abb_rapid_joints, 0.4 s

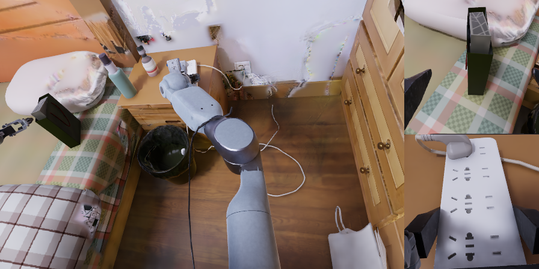R joints 23 83 -59 33 109 -27 36, 900 -114 490, 79 -7 -61, -10 -100 -1, 71. L joints -84 -20 102 -96 -128 36 -40, 645 463 727, 83 17 -53, 20 -98 0, 101. Camera 75 -248 1186, 58 14 -81, -13 -96 -26
T_ROB_R: MoveAbsJ [23.1,83.3,-59.0,33.0,109.0,-26.8,35.6], vmax, fine, tool0;
T_ROB_R: g_MoveTo 70.9;
T_ROB_L: MoveAbsJ [-83.9,-20.1,102.2,-95.5,-128.1,35.9,-40.4], vmax, fine, tool0;
T_ROB_L: g_MoveTo 101.2;

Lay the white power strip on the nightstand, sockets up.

T_ROB_R: MoveAbsJ [23.0,83.5,-61.6,32.7,110.5,-25.8,35.0], vmax, fine, tool0;
T_ROB_R: g_MoveTo 30.7;
T_ROB_L: g_MoveTo 101.1;
